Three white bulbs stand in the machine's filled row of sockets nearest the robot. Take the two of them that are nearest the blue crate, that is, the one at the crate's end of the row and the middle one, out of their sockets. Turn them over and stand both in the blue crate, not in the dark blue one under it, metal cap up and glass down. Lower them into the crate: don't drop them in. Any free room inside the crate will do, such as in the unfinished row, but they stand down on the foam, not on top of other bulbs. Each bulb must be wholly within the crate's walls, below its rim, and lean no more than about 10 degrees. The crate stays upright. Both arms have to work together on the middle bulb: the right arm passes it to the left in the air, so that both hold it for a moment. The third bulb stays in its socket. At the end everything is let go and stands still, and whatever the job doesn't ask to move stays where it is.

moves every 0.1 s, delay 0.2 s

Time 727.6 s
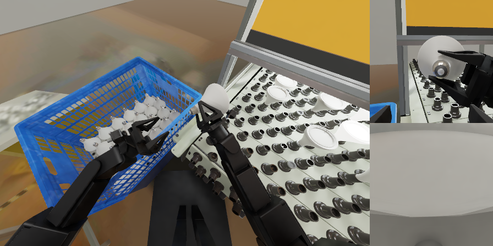C561 R510573310444465575482593531051e578606210 L483577291579474556558500418065e402587201

R490497500501497504490 L504501501
R493497500 L503501501
R495496500 L502501501
R496495500 L502501501
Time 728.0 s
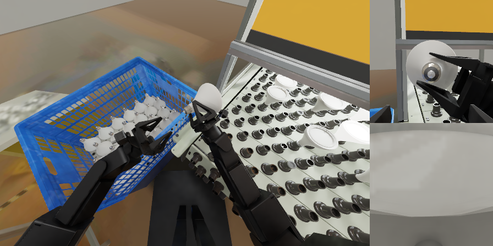C561 R506573310443459571473591531051e575607212 L485577291578470555558500418065e404589201

R496494500 L502501501
R496494500
R496495500
R498497500
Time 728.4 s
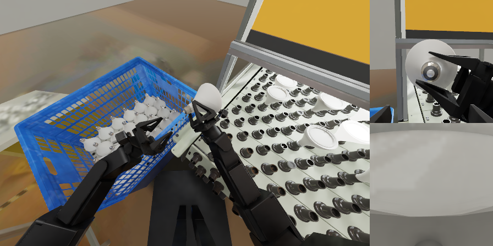C561 R505572310443458570473591532051e575607213 L485577291578471555558499418065e405590201

R499498500
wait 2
L507497505
L514495510
L526491518500501500492
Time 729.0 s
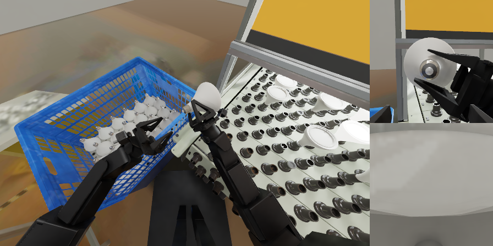C561 R505571310442458570473591532051e574607213 L486577292578471555557499418065e406591203

L534490523500502501492
L532488522501501500490
L526489518500500499494
L518494511499501499493
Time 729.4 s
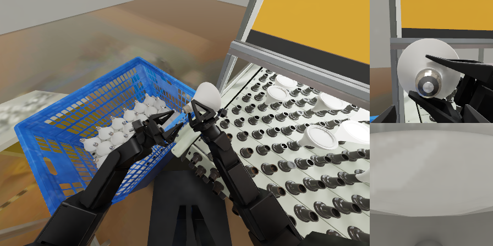C561 R505571310442458570473591532051e574607213 L498574301579472554557501418054e413597212

L513496507
L505497505
L502498501
hold
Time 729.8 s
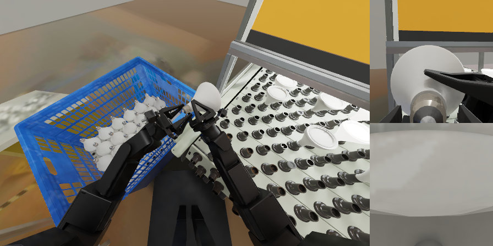C561 R505571310442458570473591532051e574607213 L503572304579472554556500417047e419601218

hold
L500500500500500500460
L499500500500500500460
L500500500500500500469
